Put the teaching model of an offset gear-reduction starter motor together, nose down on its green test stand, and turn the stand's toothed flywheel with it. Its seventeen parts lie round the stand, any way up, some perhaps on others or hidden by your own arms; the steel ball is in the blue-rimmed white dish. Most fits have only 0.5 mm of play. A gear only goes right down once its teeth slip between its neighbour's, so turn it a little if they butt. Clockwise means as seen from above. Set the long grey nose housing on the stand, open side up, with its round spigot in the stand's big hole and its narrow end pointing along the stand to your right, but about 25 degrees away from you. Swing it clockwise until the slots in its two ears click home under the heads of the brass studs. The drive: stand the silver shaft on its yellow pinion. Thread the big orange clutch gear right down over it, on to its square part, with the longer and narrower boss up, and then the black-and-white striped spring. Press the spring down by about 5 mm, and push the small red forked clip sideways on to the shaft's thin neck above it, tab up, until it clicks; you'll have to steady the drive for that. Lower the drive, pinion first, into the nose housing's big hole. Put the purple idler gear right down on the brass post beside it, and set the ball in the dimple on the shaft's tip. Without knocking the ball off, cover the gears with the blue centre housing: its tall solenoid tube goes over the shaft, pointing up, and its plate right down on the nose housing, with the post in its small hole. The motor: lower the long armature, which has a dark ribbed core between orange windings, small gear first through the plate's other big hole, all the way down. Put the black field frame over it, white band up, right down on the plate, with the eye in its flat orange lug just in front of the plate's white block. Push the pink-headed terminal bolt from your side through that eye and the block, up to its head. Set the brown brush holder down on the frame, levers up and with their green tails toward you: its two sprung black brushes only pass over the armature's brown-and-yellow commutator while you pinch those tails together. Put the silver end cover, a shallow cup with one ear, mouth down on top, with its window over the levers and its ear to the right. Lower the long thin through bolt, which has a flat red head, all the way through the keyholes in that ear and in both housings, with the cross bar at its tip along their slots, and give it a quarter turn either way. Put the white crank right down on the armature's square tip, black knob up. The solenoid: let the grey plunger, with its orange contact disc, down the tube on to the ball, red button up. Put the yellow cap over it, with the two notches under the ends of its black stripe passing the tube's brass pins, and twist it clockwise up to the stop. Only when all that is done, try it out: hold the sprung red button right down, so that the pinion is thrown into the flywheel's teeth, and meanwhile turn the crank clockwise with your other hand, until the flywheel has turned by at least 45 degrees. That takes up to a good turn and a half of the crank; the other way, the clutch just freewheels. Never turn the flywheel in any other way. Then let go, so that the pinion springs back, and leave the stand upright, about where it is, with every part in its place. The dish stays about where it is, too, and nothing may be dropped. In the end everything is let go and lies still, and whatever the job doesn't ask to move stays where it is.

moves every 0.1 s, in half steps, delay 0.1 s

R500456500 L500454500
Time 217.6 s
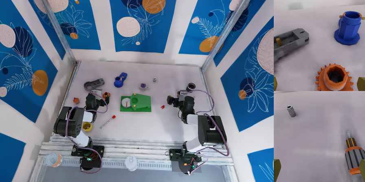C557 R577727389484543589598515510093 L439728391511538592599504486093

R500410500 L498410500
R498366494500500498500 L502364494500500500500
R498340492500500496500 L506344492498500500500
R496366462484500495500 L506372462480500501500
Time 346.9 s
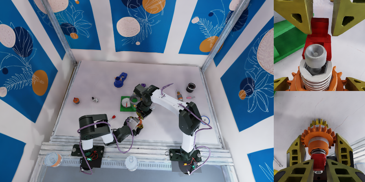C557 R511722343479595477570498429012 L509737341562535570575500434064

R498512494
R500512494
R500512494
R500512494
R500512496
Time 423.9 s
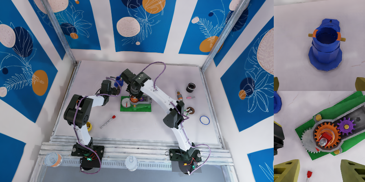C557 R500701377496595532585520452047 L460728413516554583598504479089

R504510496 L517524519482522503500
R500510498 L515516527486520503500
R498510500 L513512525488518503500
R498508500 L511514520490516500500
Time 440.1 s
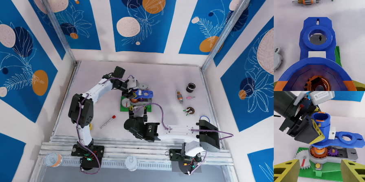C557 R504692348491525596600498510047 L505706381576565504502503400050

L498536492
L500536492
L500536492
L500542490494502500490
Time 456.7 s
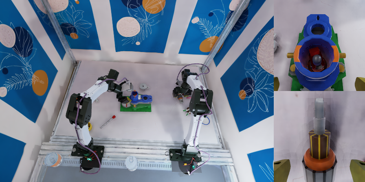C557 R591742397501600500599499513070 L496713380576565502502500400088

R500510506
R500506506
R500502506
R500500504
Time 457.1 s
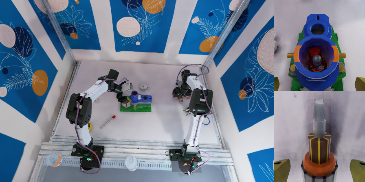C557 R591743397501600501599499514070 L496713380576565502502500400088

hold
hold
hold
hold
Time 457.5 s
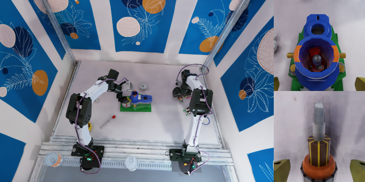C557 R591744398501600502599499514070 L496713380576565502502500400088

R500498500500500500460
R500498500500500500460
R500498500500500500473
R500498500500500500489
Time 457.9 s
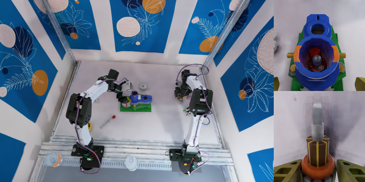C557 R591744398501600502599499514037 L496713380576565502502500400088

R500498500500500500489
R500498500500500500489
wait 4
R498474490496500502490 L490488500506490492500
R495452478492500502490 L480478503511480483500
R482426491504498506490 L468474493513470479500
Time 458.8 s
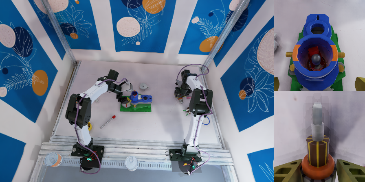C557 R591744397501600501599499514037 L495713379577564503504500400088

R470404509520494509490 L464468494515466475500
R469400519529494511490 L472470497511470477500
R451390518541490514490 L484470497511468477500
R435394513547486518490 L494470494513464475500
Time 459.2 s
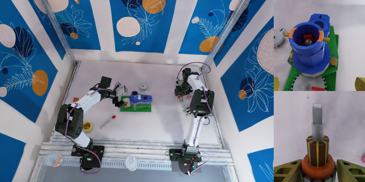C557 R588734398496600507599503515037 L488710373580556520522504402088

R444422511539488514490 L496478498509470482500
R439426515543486516490 L504474506513464481500
R435430515549486520490 L516472507515460479500
R424424505553484522490 L525482487513456477500
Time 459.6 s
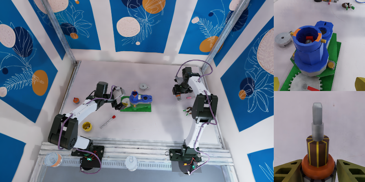C557 R581728395489598518598507521037 L487708369581549532535503406088

R416408510559482523490 L529474485515452475500
R415398522563484525490 L535470484517450473500
R415398524565484527490 L537468482519450471500
R417402520563486529490 L534466488519448471500
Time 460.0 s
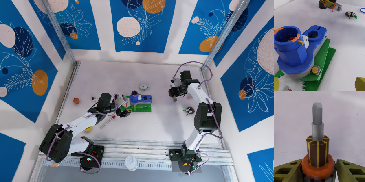C557 R570721391478591534594511531037 L494710359579541545548502413088

R415400518563486529490 L528458499519442469500
R415394520565486531490 L511454522517450473500
R413388522567486531490 L496456534515460479500
R415384520568486533490 L486462541513468485500
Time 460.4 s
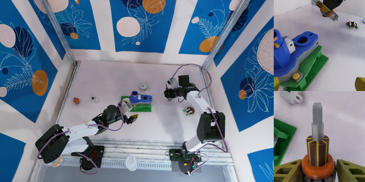C557 R559715388466580550590513541037 L500709353575533557560500420088

R415380518568486533490 L487470533512478489500
R415378518570486535490 L491478526510484492500
R415376516572486535490 L493480520508488494500
R415376514574486537490 L495486516506490496500
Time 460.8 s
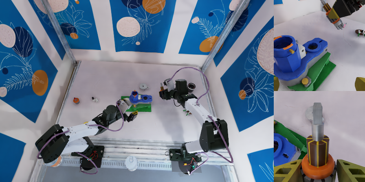C557 R548709386454564562585513551037 L499706356571528564567500426088

R416374512574486537490 L496494510504494498500
R418374506576486539490 L500498506
R418372502578486540490 L500504504
R424382497572486539490 L502506500
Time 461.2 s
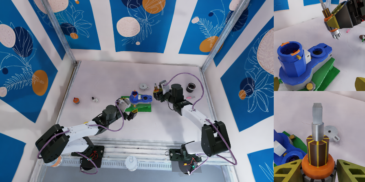C557 R536705384442545568579510560037 L498704358570524568570501428088

R434388499564488535490 L502506500
R446400502555492532490 L502504498
R456420502545494528490 L500504498
R470430501537496522490
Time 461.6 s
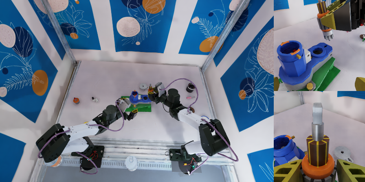C557 R525701382432524570572505569037 L498704358569525568570501428088

R476434503533498523490
R480434505533500523490
R478442503531498523490
R480446501531498521490
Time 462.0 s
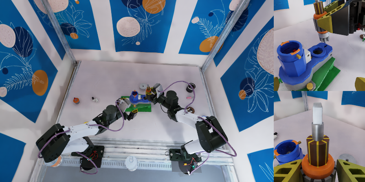C557 R522701381430518569570503571037 L498704358569525568570501428088

R480444501531498521490
R480442499531498521490
R484438499529500521490
R490436500527502519490
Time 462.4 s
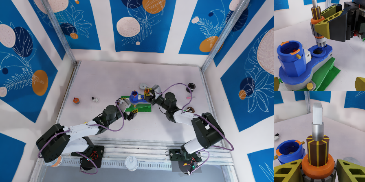C557 R520702381428514568569501572037 L498705358569525568570501428088

R496436502523502517490
R498438504521504517490
R498442504519504515490
R498442504519504515490
